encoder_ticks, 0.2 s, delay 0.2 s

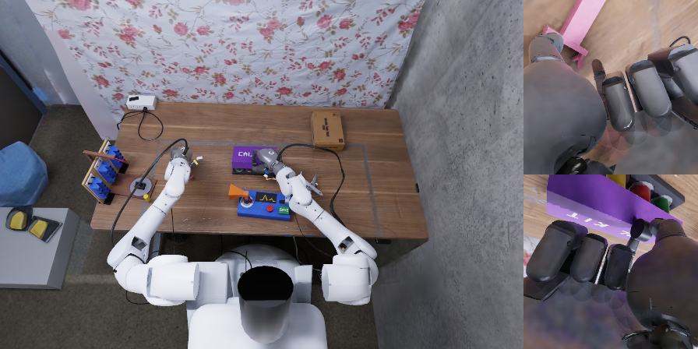R joints -37 -31 -45 -108 -43 -25 21, 583 26 105, 16 34 -93, -99 4 -16, 20, tips -55 -149 227, -55 -179 230, -21 -142 134, -1 -145 130, 17 -145 120. L joints 42 46 28 -103 65 22 -46, 579 339 58, -11 40 -91, 96 29 1, 45, tips -80 140 216, -80 198 217, -35 150 115, -16 152 116, 7 158 114. Camera -142 16 1306, 49 -2 -87, 0 -100 2
1626,1699,1540,817,1564,1760,2285,20,-55,-149,227,-55,-179,230,-21,-142,134,-1,-145,130,17,-145,120,2525,2572,2367,876,2788,2295,1524,45,-80,140,216,-80,198,217,-35,150,115,-16,152,116,7,158,114

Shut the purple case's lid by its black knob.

1589,1692,1533,815,1556,1765,2243,13,-55,-149,227,-55,-179,230,-21,-142,134,-1,-145,130,17,-146,120,2525,2572,2367,876,2788,2295,1524,44,-81,139,216,-80,198,217,-35,150,115,-16,152,116,7,158,113
